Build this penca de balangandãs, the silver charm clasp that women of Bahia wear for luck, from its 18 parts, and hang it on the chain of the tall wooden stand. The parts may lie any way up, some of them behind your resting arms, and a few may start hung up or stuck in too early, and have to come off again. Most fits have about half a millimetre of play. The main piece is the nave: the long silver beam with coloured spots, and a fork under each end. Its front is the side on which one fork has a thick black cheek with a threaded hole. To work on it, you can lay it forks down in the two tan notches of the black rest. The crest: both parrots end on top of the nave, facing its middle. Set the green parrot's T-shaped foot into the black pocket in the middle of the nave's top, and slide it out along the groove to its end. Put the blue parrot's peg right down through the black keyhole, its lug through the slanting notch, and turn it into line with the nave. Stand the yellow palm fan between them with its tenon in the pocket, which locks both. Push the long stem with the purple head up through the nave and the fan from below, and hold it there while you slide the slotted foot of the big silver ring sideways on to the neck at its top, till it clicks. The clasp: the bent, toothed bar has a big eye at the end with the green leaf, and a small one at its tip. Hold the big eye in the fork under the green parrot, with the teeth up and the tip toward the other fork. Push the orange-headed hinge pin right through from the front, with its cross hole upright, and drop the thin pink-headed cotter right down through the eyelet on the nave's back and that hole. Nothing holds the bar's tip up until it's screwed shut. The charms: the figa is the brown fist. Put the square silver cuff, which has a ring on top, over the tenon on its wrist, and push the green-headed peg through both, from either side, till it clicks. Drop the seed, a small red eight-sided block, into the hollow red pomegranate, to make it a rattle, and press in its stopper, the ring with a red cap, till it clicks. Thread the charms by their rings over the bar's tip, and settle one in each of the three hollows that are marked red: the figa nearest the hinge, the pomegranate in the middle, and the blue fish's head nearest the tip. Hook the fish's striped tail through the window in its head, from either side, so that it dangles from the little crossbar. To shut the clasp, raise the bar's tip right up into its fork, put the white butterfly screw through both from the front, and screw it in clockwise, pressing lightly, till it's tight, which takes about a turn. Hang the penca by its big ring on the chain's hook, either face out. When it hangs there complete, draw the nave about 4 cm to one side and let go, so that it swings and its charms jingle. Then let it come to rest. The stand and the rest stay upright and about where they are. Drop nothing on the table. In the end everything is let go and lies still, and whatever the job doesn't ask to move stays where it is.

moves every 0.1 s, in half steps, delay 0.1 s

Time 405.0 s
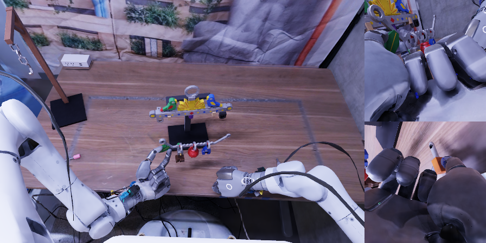C555 R539712332500581558600502497012e614639244 L485674346552434555575566509022e411599316

R483426519506498500491 L491540558502502504490
R471422521508498500491 L491540558502502504490
R463420522508498502492 L491540558502502504490
R475444519506498502492e513478527 L494526538
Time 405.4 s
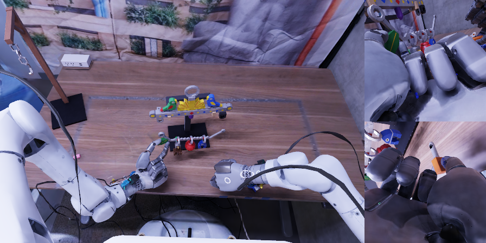C555 R535700333500581559600502498012e614639247 L483682357554435553573568509022e413600317

R475446521506498502492e518470535 L494514542
R473444517506498500492 L494512554500502502490
R459430518508496502492 L491510568
R469448515506496502492e508478538 L494502548
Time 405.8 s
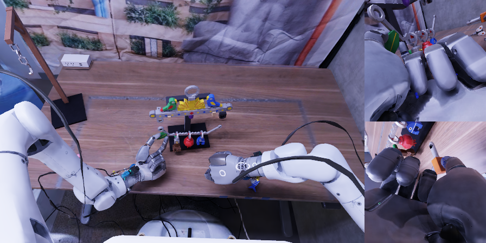C555 R530691335499579561600502499012e615636252 L482685365555436553572569508022e415602317

R467450518506496502492e512468544 L499498522
R463448518506496498492 L502498506
R449434518506496500492
R463452516506496502492e502476542
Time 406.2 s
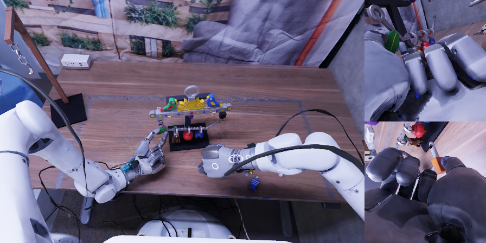C555 R523680338497578563600502501012e615633261 L481686371556435552572569508022e416602317

R461456520508496502492e506468542
R455456518506496500492 Le510498506
R439446519506494502492 Le510498506
R459462516506496502492
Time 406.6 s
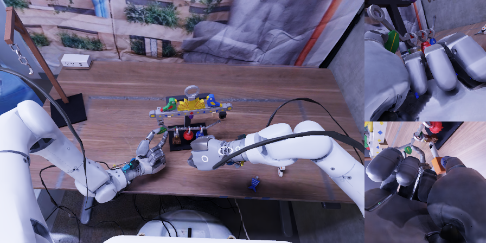C555 R516673340496576565600503503012e614631269 L481686371555435553572569508022e416601318

R457468518506496502492e490482541
R443470519506496502492e480482551 L496500500
R431464523508494502492
R453476514504496502492
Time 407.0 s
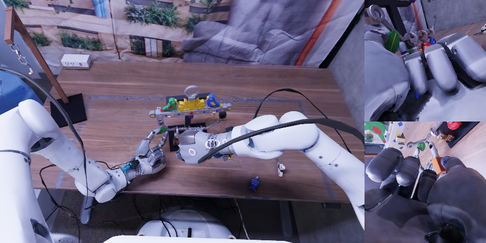C555 R505666344494573568600503506012e609630279 L481686371556435552572569508022e417601318

R451488514504496502492
R441500521506496502492
R433502517506494502492e464502538
R451500512504496502492e477492529
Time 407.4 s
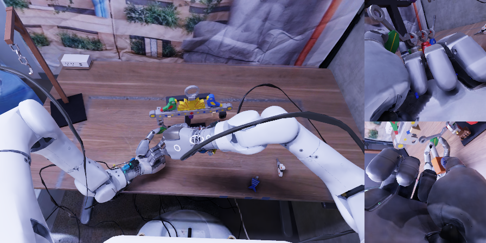C555 R494665347491570571600504509012e602631286 L481686371556435552572569508022e417601318

R465502518
R473504521504498500492
R475502521
R479502517
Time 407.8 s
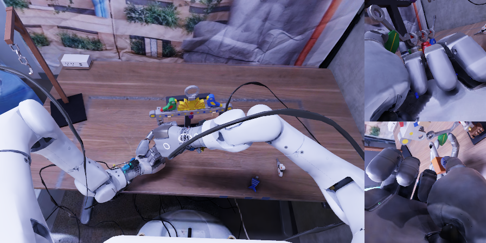C555 R487667350490568572599504510012e597631290 L481686371556435552572569508022e417601318

R483500515502498502492
R487500513e496490510
R488498511e497488512
R491500512
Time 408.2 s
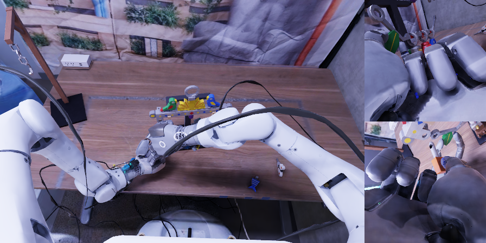C555 R484668352489568572599504512012e595631292 L481686371556435552572569508022e417601318

R489500515
R488498511
R494494506
R498494504
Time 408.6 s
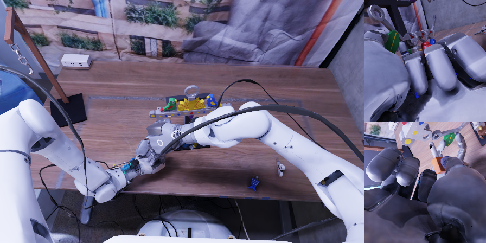C555 R483669354489568573599504512012e594631294 L481686371556435552572569508022e417601318

R498494504
R498494504
R498494504
R498494502
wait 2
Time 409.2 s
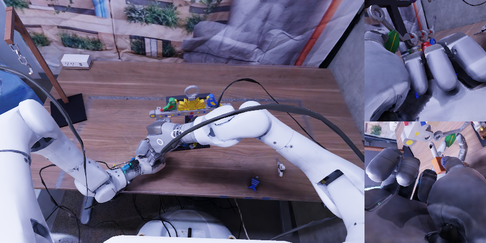C555 R482668355489568573599504512011e594631294 L481686371556435552572569508022e417601318

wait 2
L500494498
L500488496496502498490
L500488498
L498492500
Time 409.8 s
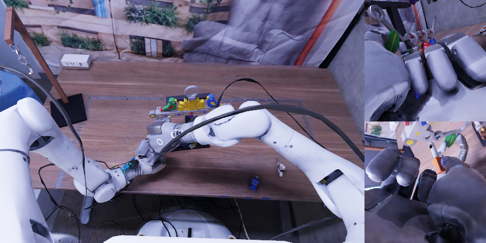C555 R482668355489568573599504512011e594631294 L481684370555436553573568507022e417600318

L500496500
L500498500
L500496500
L498496500
